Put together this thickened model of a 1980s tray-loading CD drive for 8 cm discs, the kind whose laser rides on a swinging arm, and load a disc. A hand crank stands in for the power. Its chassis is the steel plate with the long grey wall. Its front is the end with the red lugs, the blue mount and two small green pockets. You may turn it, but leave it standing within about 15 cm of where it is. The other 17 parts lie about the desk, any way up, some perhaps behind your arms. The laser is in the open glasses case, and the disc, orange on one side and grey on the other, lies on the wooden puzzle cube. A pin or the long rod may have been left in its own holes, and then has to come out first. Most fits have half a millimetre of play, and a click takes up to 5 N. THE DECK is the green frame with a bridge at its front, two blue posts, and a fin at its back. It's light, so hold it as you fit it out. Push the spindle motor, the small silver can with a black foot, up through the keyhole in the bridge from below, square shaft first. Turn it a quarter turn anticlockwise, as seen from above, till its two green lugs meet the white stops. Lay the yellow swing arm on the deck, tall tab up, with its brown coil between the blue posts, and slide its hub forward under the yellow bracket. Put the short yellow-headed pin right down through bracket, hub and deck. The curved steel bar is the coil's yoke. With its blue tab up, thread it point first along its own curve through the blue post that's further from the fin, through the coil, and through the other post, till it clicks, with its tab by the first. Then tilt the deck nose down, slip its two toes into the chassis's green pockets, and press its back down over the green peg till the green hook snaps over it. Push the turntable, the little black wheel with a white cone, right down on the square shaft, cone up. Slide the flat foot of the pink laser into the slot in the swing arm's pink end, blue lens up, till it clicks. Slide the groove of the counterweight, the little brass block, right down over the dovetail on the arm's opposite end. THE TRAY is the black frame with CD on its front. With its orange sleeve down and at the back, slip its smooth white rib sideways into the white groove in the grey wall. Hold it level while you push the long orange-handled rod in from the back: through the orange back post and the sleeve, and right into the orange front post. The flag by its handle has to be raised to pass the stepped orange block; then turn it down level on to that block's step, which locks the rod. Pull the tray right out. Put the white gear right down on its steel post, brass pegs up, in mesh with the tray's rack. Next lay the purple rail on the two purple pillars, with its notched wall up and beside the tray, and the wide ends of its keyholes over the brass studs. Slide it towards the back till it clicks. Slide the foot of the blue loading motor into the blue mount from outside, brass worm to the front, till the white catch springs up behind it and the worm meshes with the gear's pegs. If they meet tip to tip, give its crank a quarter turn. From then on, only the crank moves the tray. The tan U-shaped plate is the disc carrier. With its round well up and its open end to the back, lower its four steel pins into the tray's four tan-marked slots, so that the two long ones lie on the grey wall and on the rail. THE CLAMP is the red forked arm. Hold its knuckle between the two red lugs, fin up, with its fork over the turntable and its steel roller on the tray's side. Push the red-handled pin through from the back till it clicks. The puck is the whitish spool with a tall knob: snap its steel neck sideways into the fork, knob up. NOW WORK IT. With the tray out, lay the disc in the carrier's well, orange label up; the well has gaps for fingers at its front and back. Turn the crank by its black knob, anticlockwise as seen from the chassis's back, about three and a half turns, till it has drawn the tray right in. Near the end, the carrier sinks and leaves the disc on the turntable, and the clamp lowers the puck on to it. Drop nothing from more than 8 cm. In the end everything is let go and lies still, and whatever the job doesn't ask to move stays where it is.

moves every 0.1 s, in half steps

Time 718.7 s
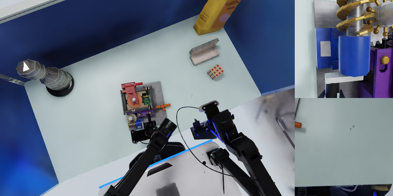C581 R564696261484588544594500535086 L499729250470591529485465592013

L506520496
L504520501
L502524507
L501522513
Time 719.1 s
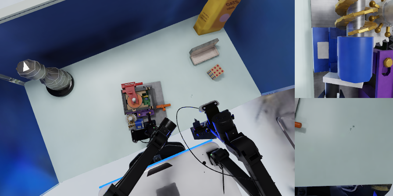C581 R564696261484588544594500535086 L499731252470591530484464592013

L500516515498500499490
L499514513
L499512514502500501490
L499510519
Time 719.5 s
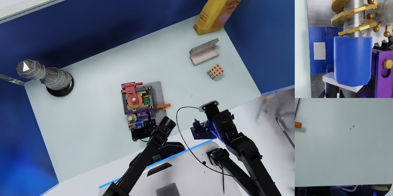C581 R564696261484588544594500535086 L499732252470591529485465593013

L499508523
L498508527504498500490
L498506527507498498490
L498506527509498499490
